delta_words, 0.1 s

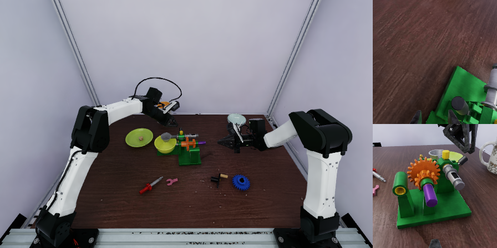R 166 568 556, -97 21 12, 12 1 99, 0. L -58 550 671, 69 69 21, 53 -29 -80, 25. Camera 665, 0 63 77, 100 -1 0

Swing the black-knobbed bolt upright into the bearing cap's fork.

R right 0 tipaway 0 L right 8 down 20 near 8 tipnear 1 cw 2 tipleft 1 close 25
